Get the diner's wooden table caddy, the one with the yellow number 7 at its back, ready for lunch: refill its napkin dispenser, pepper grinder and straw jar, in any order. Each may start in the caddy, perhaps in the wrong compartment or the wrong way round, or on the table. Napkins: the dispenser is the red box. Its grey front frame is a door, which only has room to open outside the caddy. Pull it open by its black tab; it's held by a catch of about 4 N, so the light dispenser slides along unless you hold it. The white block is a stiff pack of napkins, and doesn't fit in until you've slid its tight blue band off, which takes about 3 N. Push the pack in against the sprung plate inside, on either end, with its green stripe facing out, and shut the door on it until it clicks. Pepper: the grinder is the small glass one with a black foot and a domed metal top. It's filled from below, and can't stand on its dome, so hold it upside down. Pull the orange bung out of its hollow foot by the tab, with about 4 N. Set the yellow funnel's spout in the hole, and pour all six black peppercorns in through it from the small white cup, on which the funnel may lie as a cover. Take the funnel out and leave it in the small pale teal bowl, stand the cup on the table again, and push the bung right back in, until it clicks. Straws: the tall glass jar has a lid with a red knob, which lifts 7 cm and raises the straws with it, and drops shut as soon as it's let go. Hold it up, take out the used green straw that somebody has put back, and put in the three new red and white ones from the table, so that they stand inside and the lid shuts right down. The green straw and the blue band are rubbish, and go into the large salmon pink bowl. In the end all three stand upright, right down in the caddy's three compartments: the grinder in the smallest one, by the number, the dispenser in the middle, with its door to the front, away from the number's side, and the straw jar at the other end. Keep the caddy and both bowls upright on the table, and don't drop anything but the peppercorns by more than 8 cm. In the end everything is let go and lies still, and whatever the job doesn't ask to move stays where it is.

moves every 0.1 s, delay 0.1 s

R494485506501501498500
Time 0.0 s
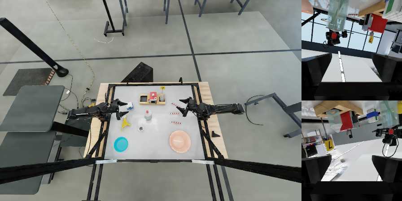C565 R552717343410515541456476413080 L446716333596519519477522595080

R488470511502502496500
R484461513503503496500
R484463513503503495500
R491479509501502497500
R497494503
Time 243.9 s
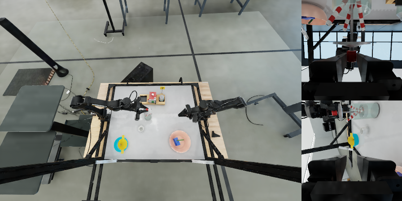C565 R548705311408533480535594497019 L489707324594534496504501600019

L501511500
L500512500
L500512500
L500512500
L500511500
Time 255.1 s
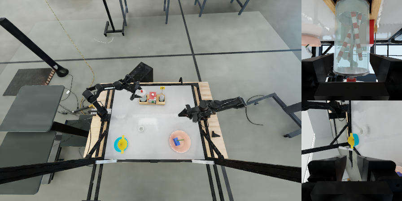C565 R548705311408533480534594497019 L476726370584548477525503597068

L500504500
L500504500
L500505500
L500506500
L499506500
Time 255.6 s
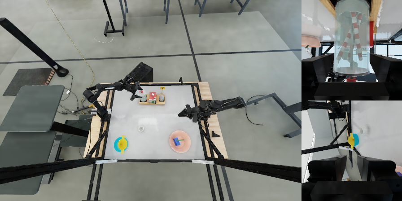C565 R548705311408533480534594497019 L476728370585548477525503597068

L500506500
L500506500
L500506500
L500505500
L500505500
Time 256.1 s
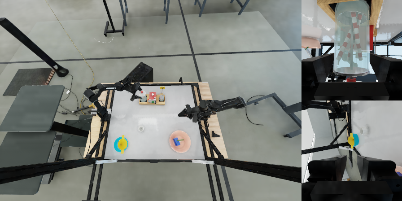C565 R548705311408533480534594497019 L476730370584548477525503597068

L499506500
L500506500
L500505500
L500503500
hold
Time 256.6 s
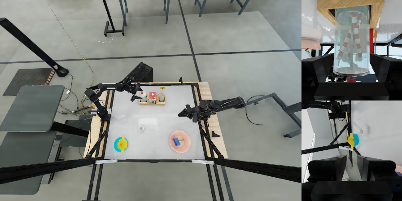C565 R548705311408533480534594497019 L476732370584548477525503597068

hold
hold
L500501499500500500514
L500501499500500500514
L500501499500500500512
hold
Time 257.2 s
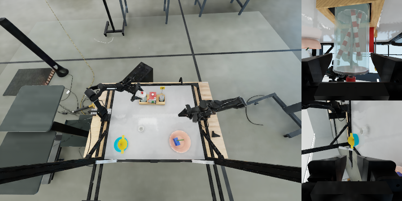C565 R548705311408533480534594497019 L476732370585548477525502597079

hold
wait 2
L491477502
L482455504
L480449495501499503500
L483455484502497505500
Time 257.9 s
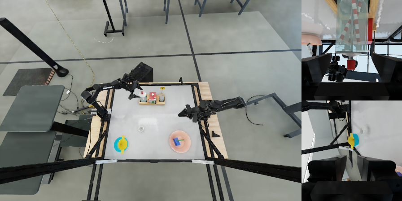C565 R548705311408533480534594497019 L472721371585548477525502597080

L491475487501498503500
L497492497
hold
hold
L499497496501499501500
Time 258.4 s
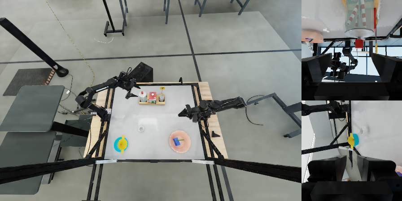C565 R548705311408533480534594497019 L468712367583551480523502597080

L496491486502498504500
L490485473503495506500
L482481464504493508500
L474480461505491507500
L468482462506490506500
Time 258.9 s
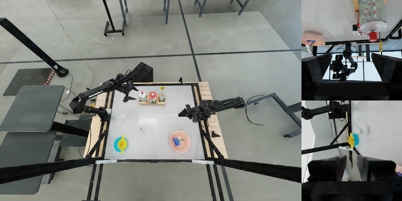C565 R548705311408533480534594497019 L464705356579559488516498599080

L466486468505490504500
L470491477504491503500
L480495487503494501500
L492499495
hold
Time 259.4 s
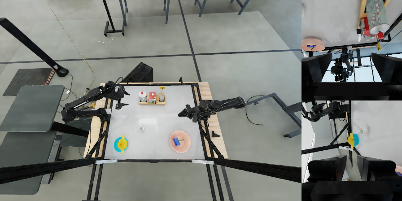C565 R548705311408533480534594497019 L451700343576565503504490599080

hold
hold
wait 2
R500500500500500500540
R500499501500500501540
R500500500500500500540
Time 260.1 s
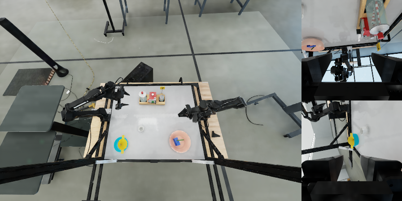C565 R548705311408533481534594497042 L451700343576565504503490599080

R500499500500500500527
R500499500500500500515
R500500501500500500505
hold
hold
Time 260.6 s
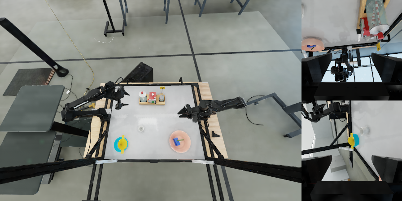C565 R548705312408533481534594497078 L451700343576565504503490599080

hold
hold
hold
hold
hold
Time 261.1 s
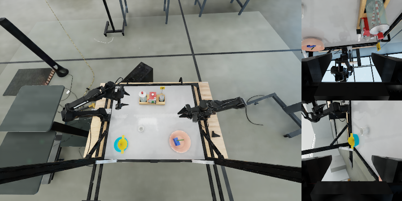C565 R548705312408533481534594497078 L451700343576565504503490599080

hold
hold
hold
hold
hold
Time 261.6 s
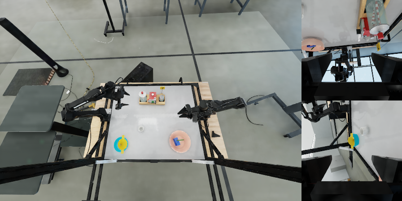C565 R548705312408533481534594497078 L451700343576565504503490599080

hold
hold
hold
hold
hold
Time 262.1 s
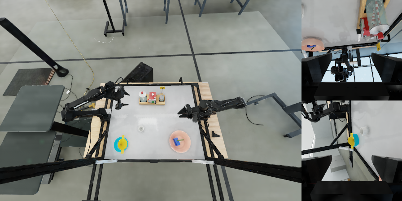C565 R548705312408533481534594497078 L451700343576565504503490599080

done
